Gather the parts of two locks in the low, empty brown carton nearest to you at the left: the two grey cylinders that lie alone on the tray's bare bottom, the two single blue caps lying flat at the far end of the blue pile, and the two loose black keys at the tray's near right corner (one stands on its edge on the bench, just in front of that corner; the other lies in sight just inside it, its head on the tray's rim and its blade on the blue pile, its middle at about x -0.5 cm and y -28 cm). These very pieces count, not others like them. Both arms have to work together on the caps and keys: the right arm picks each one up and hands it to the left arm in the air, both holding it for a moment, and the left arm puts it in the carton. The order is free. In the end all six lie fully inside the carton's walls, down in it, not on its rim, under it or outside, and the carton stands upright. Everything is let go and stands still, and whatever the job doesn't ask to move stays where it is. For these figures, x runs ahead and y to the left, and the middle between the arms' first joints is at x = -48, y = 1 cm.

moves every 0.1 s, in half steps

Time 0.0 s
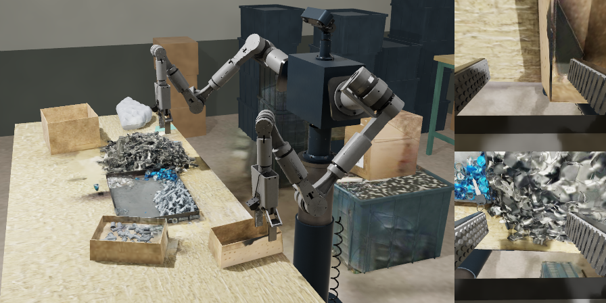C520 R436673783502600498463502593081e468649808 L529689593504600502464499593081e563667602

R490506485500500500495 L485490517500502500495
R484514470501502497495 L466482539501506502495
R470520445503502497495 L442476566501518508494
R459524428505502496494 L425476587503526512494
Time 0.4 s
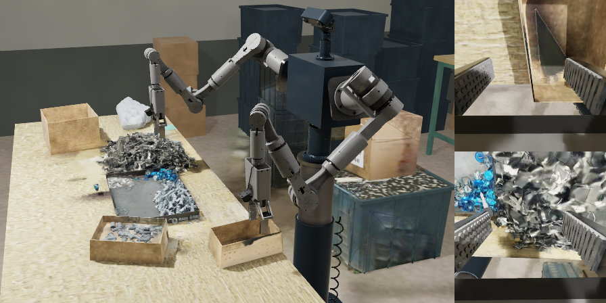C520 R430676774503600499464502593075e467647803 L522686601502600502469498595074e558665606

R452528411504502494494 L412484603504538516494e464482529
R447532403504502494495 L406494612505546517494e473484519
R451536408504500494494 L408498611503548518494
R456540414504500494494 L407498614503550518494
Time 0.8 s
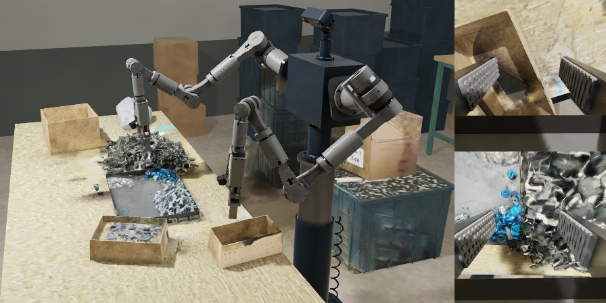C520 R418683755506600501465501594066e465638789 L502684623490599506501494600065e551661611

R469546437502502495495 L408500616503550518494
R481550456503502497494 L410500615503550518494e471476509
R494548479503502497494 L410500615503548518494e469470503
R502544493501500497495 L410500610503546518495
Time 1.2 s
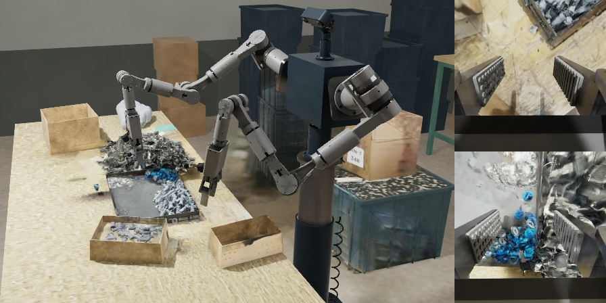C520 R413693746508600502465501594057e465633782 L483685646481597514536494593054e545656615

R503526501502500499494 L411500612503546518494
R506510504502500499494 L412500616503544518494
R505504502500500500495 L412502616502544516495e457452521
R503504503502502499495 L412502616502544516500e452444521
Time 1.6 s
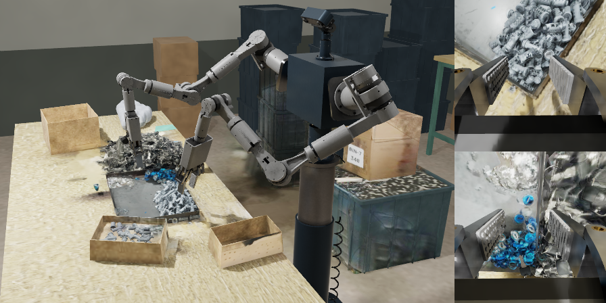C520 R413694746507600502465501594049e465633782 L464685670475594524565498576046e537648621

R503504503 L409500608502542516500
R503502503 L410500615502542516500
L416502614502542516500
L419506611504540516500e458426564
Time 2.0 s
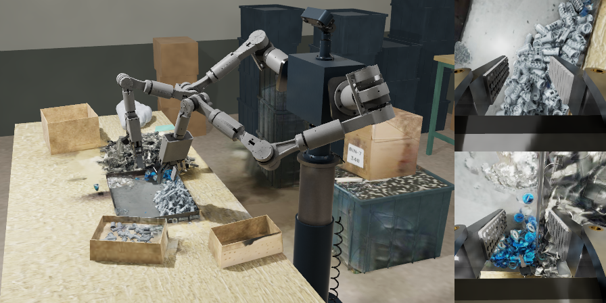C520 R413695746508600502466501594047e465633782 L445687692473590534585505553046e528637631

L437520587503530512500e471438557
L452534559499522509500
L474542538500514506500
L491542521501506502500
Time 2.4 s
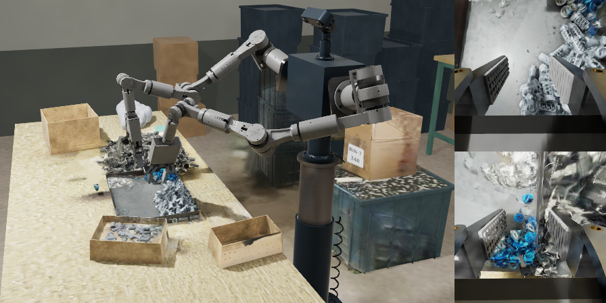C520 R413695747508600502466501594047e465633782 L436694702473588539591510541046e525629640

L498524511
L499506509
L499498509
L500498506e500500494
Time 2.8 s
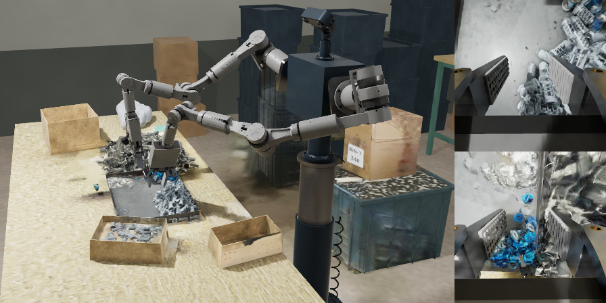C520 R413695747508600502466501594047e465633782 L436696702474588539591509541046e525629642

L500498506
L498500505
L500500504
hold
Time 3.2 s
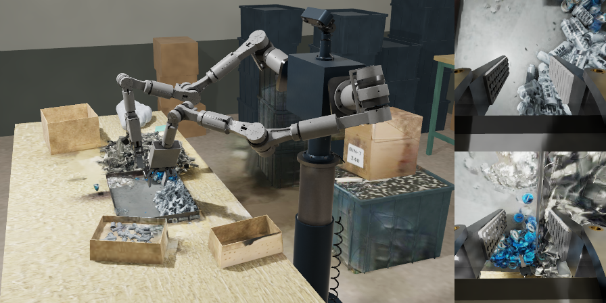C520 R413695747508600502466501594047e465633782 L436696703474588539591509540046e525629642

hold
hold
hold
L498504501507494502495
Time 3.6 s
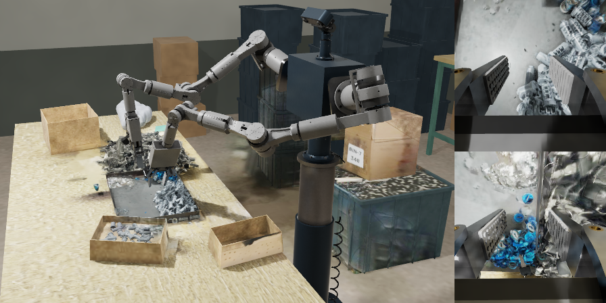C520 R413695747508600502466501594047e465633782 L436696704473588540591509541046e525630641

L496510500515488500495
L499522496520488501494
L498528494522486500494
L500530496513490499494e512522472
